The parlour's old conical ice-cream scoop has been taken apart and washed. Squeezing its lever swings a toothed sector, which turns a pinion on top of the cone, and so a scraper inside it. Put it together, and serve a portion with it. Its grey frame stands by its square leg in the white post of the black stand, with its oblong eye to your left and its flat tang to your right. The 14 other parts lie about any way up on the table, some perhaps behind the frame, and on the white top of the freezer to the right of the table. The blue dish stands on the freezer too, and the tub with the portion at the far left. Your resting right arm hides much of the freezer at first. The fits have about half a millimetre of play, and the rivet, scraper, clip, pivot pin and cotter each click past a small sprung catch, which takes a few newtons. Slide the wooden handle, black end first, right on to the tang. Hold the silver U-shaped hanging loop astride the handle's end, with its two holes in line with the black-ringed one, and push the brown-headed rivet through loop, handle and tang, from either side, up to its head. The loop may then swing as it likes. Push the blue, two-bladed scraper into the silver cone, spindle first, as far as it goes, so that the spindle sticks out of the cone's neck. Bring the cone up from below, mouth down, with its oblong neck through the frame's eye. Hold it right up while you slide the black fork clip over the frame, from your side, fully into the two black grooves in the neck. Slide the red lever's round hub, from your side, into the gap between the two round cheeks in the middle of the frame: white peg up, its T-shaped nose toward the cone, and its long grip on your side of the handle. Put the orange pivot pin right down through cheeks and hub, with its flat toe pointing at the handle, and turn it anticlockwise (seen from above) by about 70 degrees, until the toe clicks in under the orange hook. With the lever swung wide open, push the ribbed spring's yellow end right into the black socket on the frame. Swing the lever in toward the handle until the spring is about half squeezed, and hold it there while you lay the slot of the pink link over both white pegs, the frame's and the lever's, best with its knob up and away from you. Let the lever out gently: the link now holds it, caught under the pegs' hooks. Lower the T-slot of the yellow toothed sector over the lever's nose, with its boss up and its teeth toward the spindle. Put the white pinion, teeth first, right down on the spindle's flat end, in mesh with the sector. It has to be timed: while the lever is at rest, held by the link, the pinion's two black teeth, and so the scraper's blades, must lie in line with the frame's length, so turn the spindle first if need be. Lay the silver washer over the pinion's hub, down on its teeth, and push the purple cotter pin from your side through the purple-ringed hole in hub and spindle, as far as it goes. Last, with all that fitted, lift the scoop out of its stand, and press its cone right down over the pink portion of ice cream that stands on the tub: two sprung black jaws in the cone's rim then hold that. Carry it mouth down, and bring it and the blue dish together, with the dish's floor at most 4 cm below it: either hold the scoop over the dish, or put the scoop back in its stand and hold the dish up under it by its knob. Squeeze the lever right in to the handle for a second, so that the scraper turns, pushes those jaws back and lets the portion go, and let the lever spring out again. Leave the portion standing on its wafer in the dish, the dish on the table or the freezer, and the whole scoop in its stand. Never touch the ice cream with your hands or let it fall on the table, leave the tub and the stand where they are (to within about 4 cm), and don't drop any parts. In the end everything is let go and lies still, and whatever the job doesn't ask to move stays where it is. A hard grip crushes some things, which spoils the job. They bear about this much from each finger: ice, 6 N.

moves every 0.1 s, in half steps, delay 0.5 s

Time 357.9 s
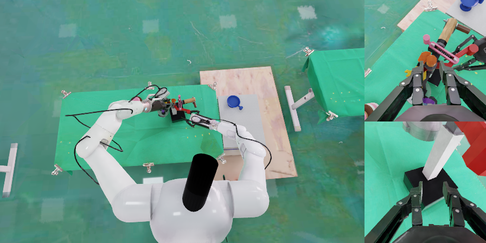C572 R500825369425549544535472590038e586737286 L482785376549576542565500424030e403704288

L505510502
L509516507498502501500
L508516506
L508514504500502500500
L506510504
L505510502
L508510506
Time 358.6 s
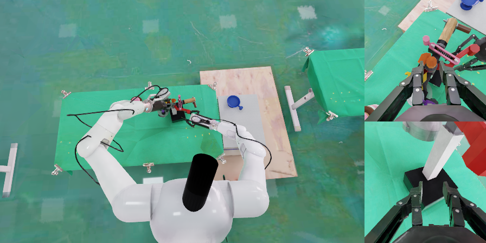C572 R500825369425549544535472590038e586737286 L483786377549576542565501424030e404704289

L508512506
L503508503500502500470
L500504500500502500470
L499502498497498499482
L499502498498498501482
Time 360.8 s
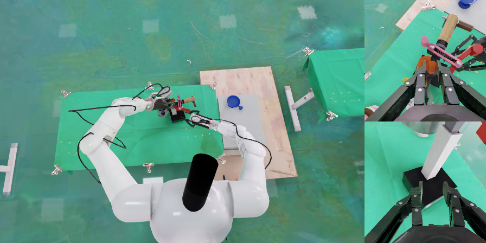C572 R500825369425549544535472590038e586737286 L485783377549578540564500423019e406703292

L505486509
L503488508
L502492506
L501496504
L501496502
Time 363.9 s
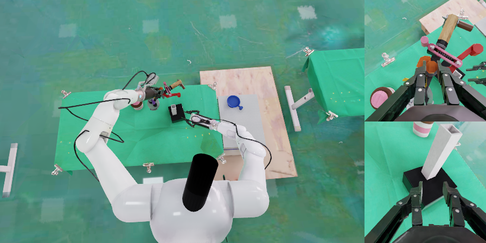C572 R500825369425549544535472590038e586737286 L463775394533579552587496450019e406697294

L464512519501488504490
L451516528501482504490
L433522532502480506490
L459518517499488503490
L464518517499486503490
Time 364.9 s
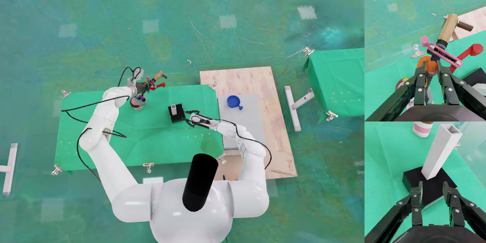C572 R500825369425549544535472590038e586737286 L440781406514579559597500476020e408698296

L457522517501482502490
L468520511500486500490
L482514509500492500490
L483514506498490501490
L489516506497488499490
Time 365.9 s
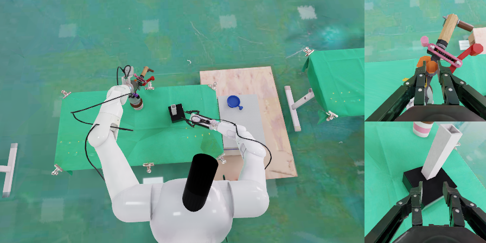C572 R500825369425549544535472590038e586737286 L423789415498579561600500503020e416701300

L494508502
hold
hold
hold
hold
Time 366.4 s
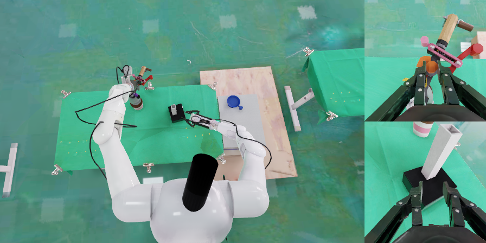C572 R500825369425549544535472590038e586737286 L420792416494580559599499512020e420701302

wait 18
L502506499
L502514499
L501522497
L499524496
L501524497
L504524499
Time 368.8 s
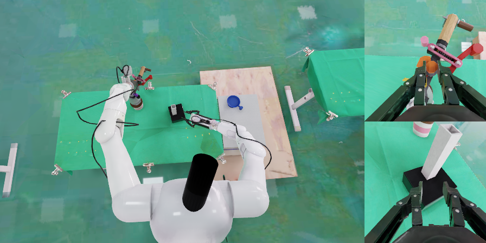C572 R500825369425549544535472590038e586737286 L420792416494580559599499512020e421701303

L506520498
L504516499
L504514499
L504514499
L504516499
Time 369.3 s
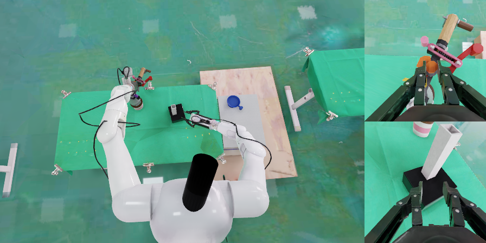C572 R500825369425549544535472590038e586737286 L420797416493580559599499512020e423703303

L503516497
L503514497
L504512499
L504508499
L506506498
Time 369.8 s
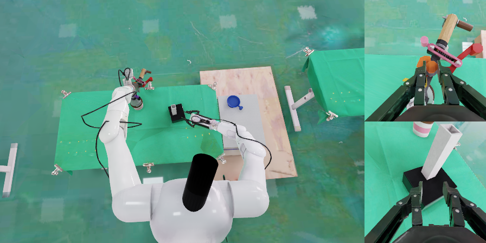C572 R500825369425549544535472590038e586737286 L420800416493580560599499512020e424705303

L504504499
hold
hold
hold
hold
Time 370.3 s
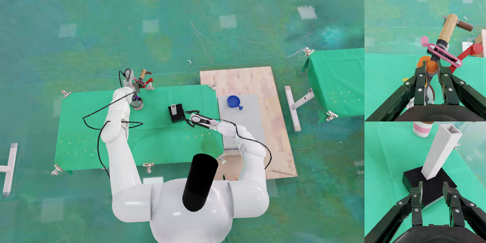C572 R500825369425549544535472590038e586737286 L420802416493580559599499512020e426706303

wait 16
L500492500
L500484500
L498472501
L492464503
L492460503
L494458502
L495456504
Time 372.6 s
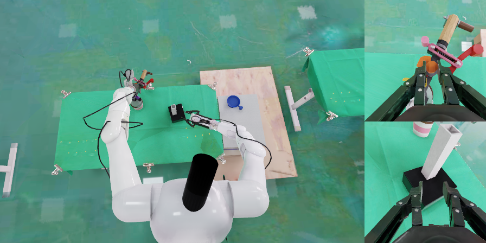C572 R500825369425549544535472590038e586737286 L421802415494581559599498512020e425705303

L495456504
L492472503
L494488502
L494498500
L496496501
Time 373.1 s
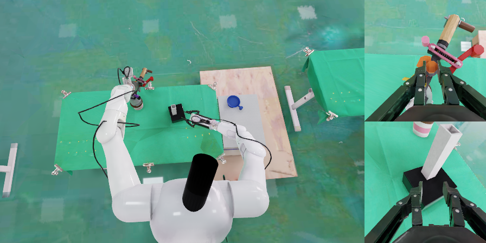C572 R500825369425549544535472590038e586737286 L421793415494581559599498512020e422702303

L496496501
L496496501
L496498501
L496498501
hold
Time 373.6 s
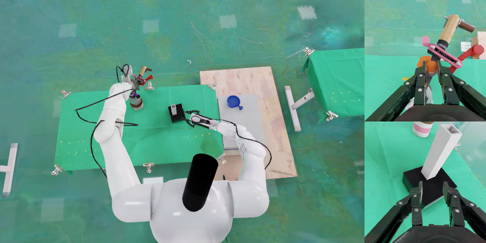C572 R500825369425549544535472590038e586737286 L421790416494580559599498512020e420700303

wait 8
L518486491499514504490
L536474481501530508490
L551472471498532505490
L555480464492526503490
L556482465492522501490
L561478470495522498490
L562482465494522496490
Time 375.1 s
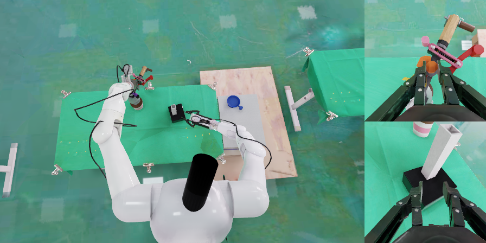C572 R500825369425549544535472590038e586737286 L424786415498580560600502501020e418699302

L563482463492522496490
L539488478495512498490
L541488479497512497490
L558488467497518497490
L571482462496520495490
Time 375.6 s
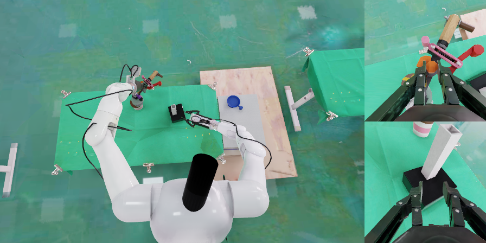C572 R500825369425549544535472590038e586737286 L438782406510583555598502479020e414696300

L541488477497512497490
L539490478497512497490
L554490468497518497490
L571486460496522495490
L544490476499512496490
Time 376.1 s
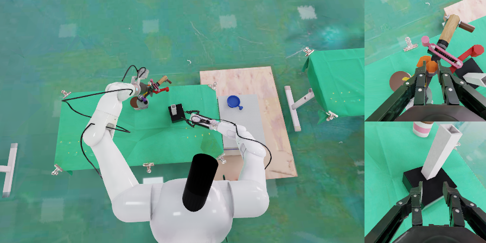C572 R500825369425549544535472590038e586737286 L451778398519585549594499465020e413694300

L545490478499512496490
L558490467499518496490
L570490458498522494490
L546492475499514496490
L539498478501514497490
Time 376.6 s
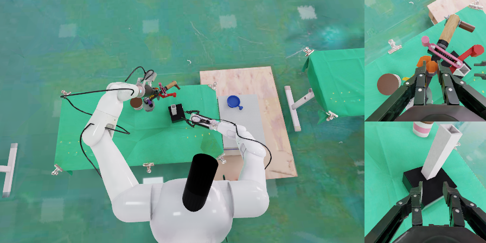C572 R500825369425549544535472590038e586737286 L462776392527585544588496453020e413693300

L546498473503518497490
L549498472501516496490
L537498478501512496490
L532498482501512497490
L523498486501508497490
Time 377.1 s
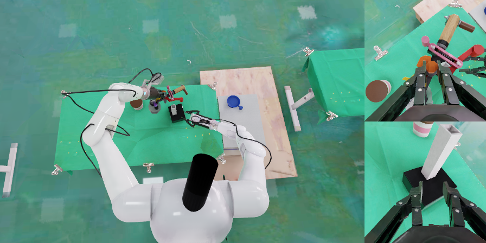C572 R500825369425549544535472590038e586737286 L472774386534585540581495441020e413693300

L516502490504508499490
L518504490504510499490
L518506490504510499490
L520502491506510498490
L519504489506510498490
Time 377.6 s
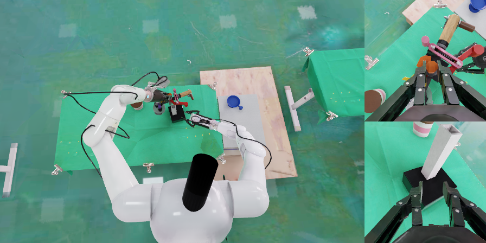C572 R500825369425549544535472590038e586737286 L480773381540583538574495433020e412695299

L518504490506510498490
L513502493504506499490
L509500497
L506498498
L503500497
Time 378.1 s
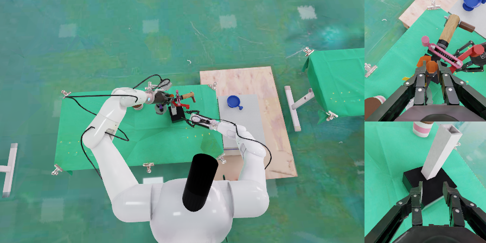C572 R500825369425549544535472590038e586737286 L484775379544582538567498426020e411697298

L505500496
L506500498
L504498499
hold
hold
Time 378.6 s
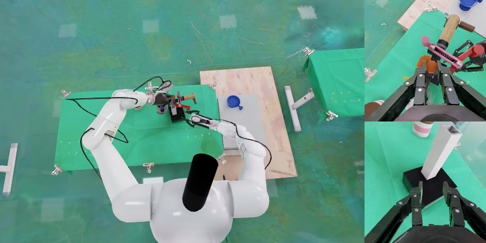C572 R500825369425549544535472590038e586737286 L485775379545581538565500424020e410698297

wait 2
L502508499
L502514499
L500516500
L501514502
L501512502
L501512502
L500518500
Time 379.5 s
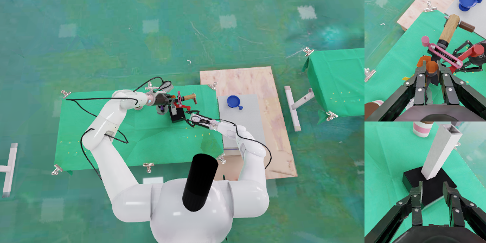C572 R500825369425549544535472590038e586737286 L485776378545581538565499424020e410699297

L500526500
L498528501
L498528501
L500518500
L500516500
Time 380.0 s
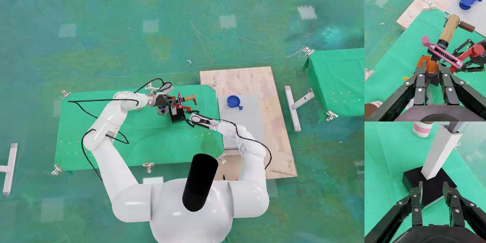C572 R500825369425549544535472590038e586737286 L486779378546580538565499424020e411702296

L501516502
L500518500
L500512500
L500512500
L501514502
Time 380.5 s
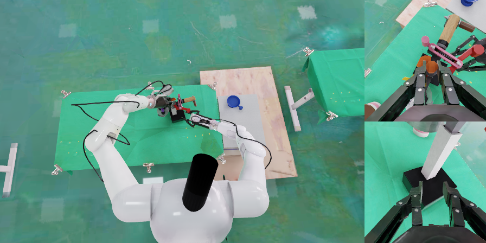C572 R500825369425549544535472590038e586737286 L486784378546580538565499424020e411704295

L500516500
L500512500
L500508500
hold
hold
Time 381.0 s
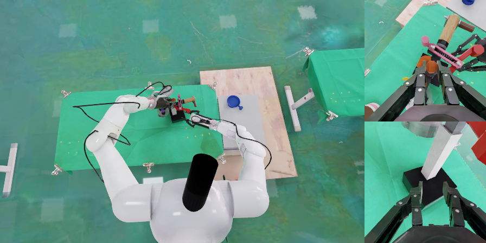C572 R500825369425549544535472590038e586737286 L485788378545581538565499424020e411706295

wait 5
L502500499500500500514
L502500499500500500511
L500502500500500500508
L496504495
L497502497
L497502497
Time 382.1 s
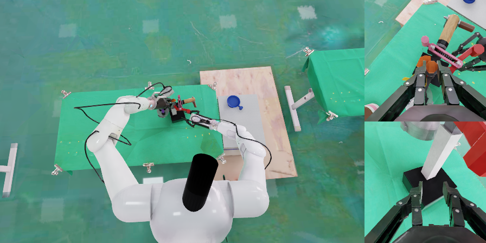C572 R500825369425549544535472590038e586737286 L485789378545580538565499424020e411707295

hold
hold
hold
hold
hold
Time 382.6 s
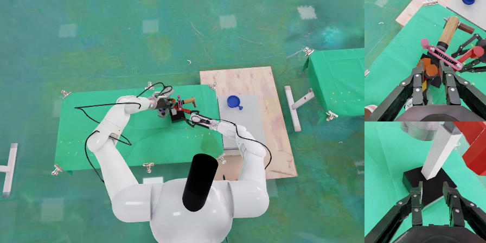C572 R500825369425549544535472590038e586737285 L486789378546580538565499424029e411707294

hold
R518494498493512509500 L495494498
R534490494485522518500 L489488493
R550496493480526522500 L485476488
R554496496480526522500 L483464487
R545492497481526524500 L499474485503512508540
R547494496481526524500 L517488483505524515540
R545494495483526523500 L550498478507530513540
R545494497482526521500 L566504477505532509536
R531498498488516513500 L549502483504522505525
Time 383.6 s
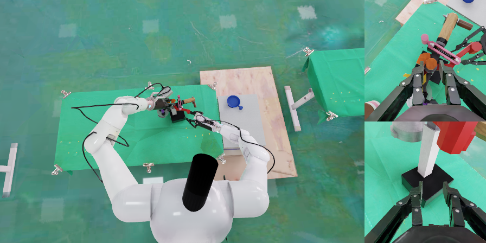C572 R508823368426544551553490584038e591739279 L483785376545581538565499424029e410705294

R532500499489514512500 L548510492504518501512
R537496502487520517500 L557524493509524501500
R533500497490516514500 L554522491506520500500
R534502499488516515500 L541534502509512501500
R537498502486520520500 L538550512516510503500
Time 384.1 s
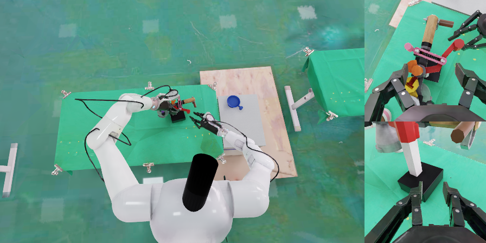C572 R517821367430539560568513572038e595741271 L492784371546583532547508412094e414704298

R530498500490516514500 L533548503511510502500
R535500498488518515500 L525532506511504500500
R543498502485524522500 L521528516512498498500
R554504502481526524500 L514524504
R551504501481526526500 L506508500
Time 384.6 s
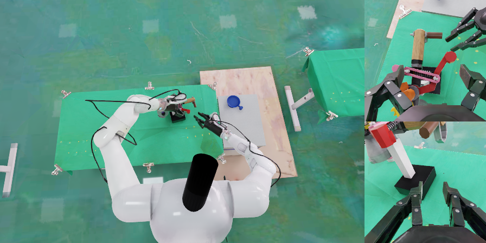C572 R525820368434535567575532558038e597742266 L503792372549581533533518407096e419708298

R550500504483526525500 L507496502
R549502500483526525500 L505496502
R549504502485524524500 L505496502e500490506
R552506503485526524500 L504498501e500488506
R548504504486526526500
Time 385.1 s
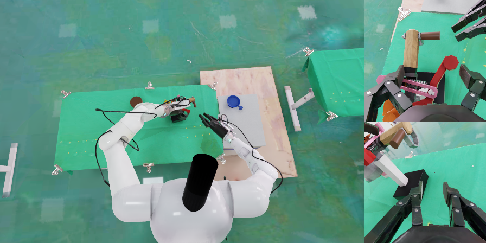C572 R535820368442533574577553536038e599743260 L506799372549579537532523408096e420715296

R546504503484524527500
R548506504484524527500
R548504504486524526500
R550508504486524526500
R550508504487524528500
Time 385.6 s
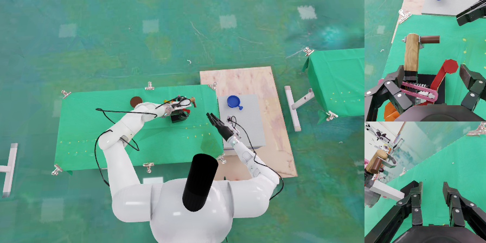C572 R548820369452532582567574511038e600744254 L507799373550578537532524408096e420714296

R551508505488524527500
R546508505488524527500
R544508504487524528500
R546510505487524528500
R548510504488524527500
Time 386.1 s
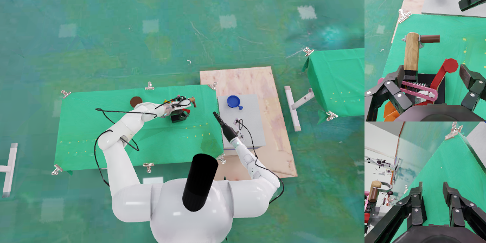C572 R560821371462532587545588487038e600745251 L507799373550578537532524408096e420714296

R546510505489524529500
R544512504489524529500
R544512506489524529500
R544512506489524529500
R542510506491522529500
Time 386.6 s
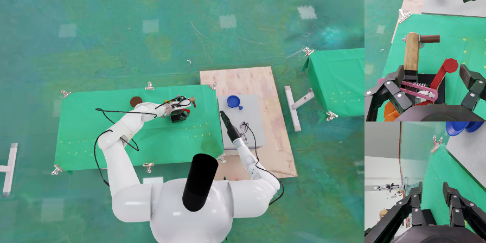C572 R571823372473533590516594470038e600745249 L507799373550578537532524408096e420714296

R540510505492524531500
R541510507491524529500 Le499490504
R536510506492522531500 Le500490506
R540512505492522531500
R538512506493522528500
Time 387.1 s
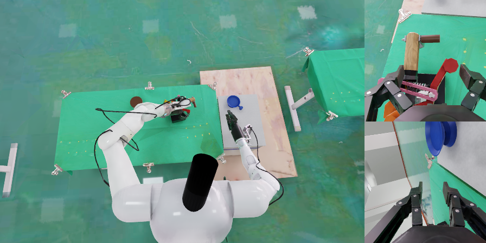C572 R582826373483536592482590461038e600745249 L507799373550578537532524408096e420714297

R534512507494522530500
R534510507494524532500
R532510508494522530500
R528512507494522530500
R529510509494522530500
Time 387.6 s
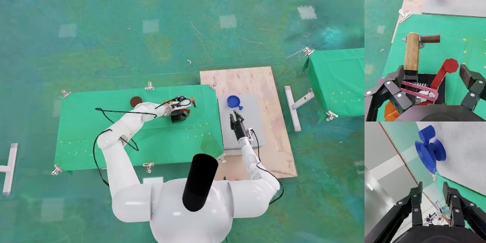C572 R592829375491539591450578462038e600745249 L507799373550578537532524408096e419713297

R528510507494524532500
R528506507496524531500
R524508508496522531500
R520508510496522531500
R518508509497522529500
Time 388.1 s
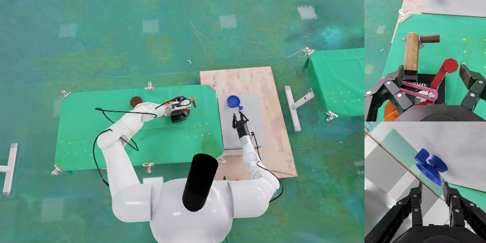C572 R599833376498544590423557471038e600745251 L507799373550578537532524408096e419713297

R517508507497520529500
R508504506498514520500
R508504506498514520500e494504500
R511508507497520529500
R505508502497512516500
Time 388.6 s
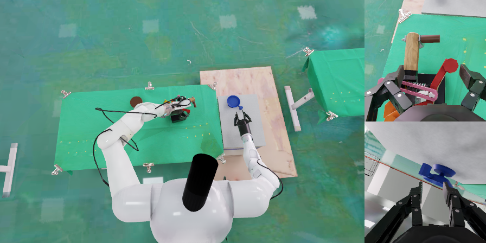C572 R605835378504547588406532487038e599745252 L507799373550578537532524408096e419713297

R502504506500514519500
R503504509500520530500 Le499490504
R502504506500512517500 Le499490504
hold
hold
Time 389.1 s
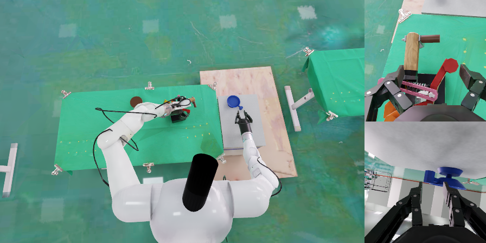C572 R608836379507550586401512501038e598745253 L507799373550578537532524408096e419712297

hold
hold
R502504506
R502508512
R495506517
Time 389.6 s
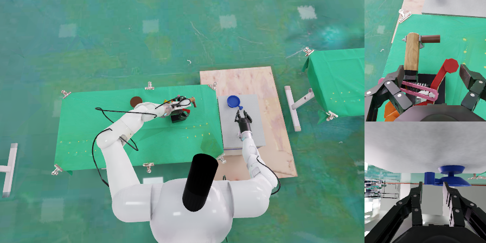C572 R608837380508551586400500509038e597745255 L507798373550578537532524408096e419712297

R493504517500496500500
R495508517
R500506517
R495504517
R493504511
R493506511
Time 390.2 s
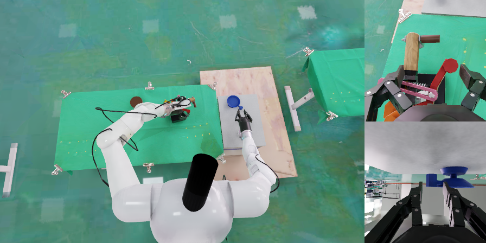C572 R608839383508551586400499510038e596745259 L507799373550578537532524408096e419711297

R494506513
R493502511
R492500507500498500463
R496502501500498500463
R498502501500498500475
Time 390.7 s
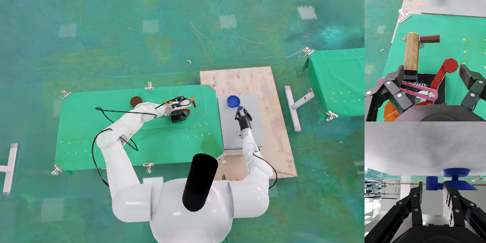C572 R609840386508551586400499509038e593745265 L507799373550578537532524408096e419711297

R496500501499498498479
R496500499499500498479
R501502497501502502479
R506502498
hold
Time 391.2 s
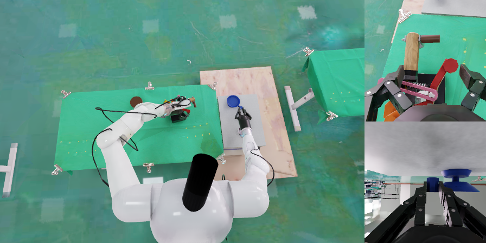C572 R609841387507550586400499509023e590745268 L507799373550578537532524408096e419711297

R492500501
hold
R504500499
R506500500
hold
